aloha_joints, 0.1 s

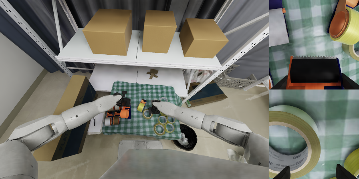R joints -33 -34 80 78 -115 -31 -53, 428 -118 86, -1 1 -100, 0 -100 -1, 51. L joints 33 48 -73 -95 110 35 -40, 469 136 211, 14 -27 -95, -10 -96 26, 56. Torso joints -314. Base. Camera 161 60 1007, 51 1 -86, 0 -100 -1
[0.585, 0.831, -1.275, -1.666, 1.921, 0.607, -0.697, 0.63, -0.571, -0.594, 1.405, 1.369, -2.000, -0.547, -0.934, 0.56, -0.314, 0.000, 0.000, 0.000]

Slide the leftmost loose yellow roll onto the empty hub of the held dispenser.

[0.585, 0.831, -1.275, -1.666, 1.921, 0.607, -0.697, 0.45, -0.571, -0.593, 1.400, 1.366, -1.998, -0.547, -0.934, 0.56, -0.314, 0.000, 0.000, 0.000]
